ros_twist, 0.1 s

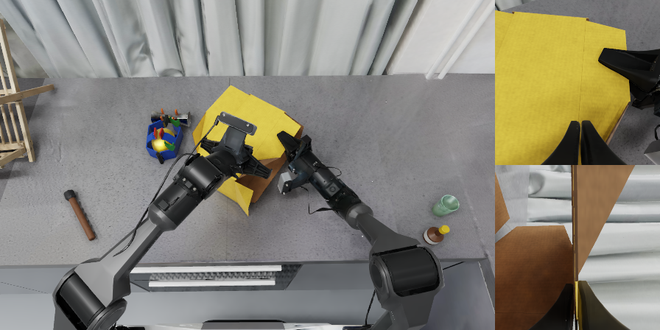R 471 -102 141, 80 60 1, -1 -1 100, 3. L 392 -13 209, 63 -36 -69, -49 -87 1, 0. Camera 6 -14 864, 47 0 -88, 0 -100 0

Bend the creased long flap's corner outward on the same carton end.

right_twist: {linear: {x: 0.000, y: 0.000, z: 0.000}, angular: {x: 0.00, y: 0.00, z: 0.00}}
right_gripper: {position: 0.000}
left_twist: {linear: {x: 0.187, y: 0.043, z: -0.023}, angular: {x: 0.00, y: 0.04, z: -0.07}}
left_gripper: {position: 0.000}
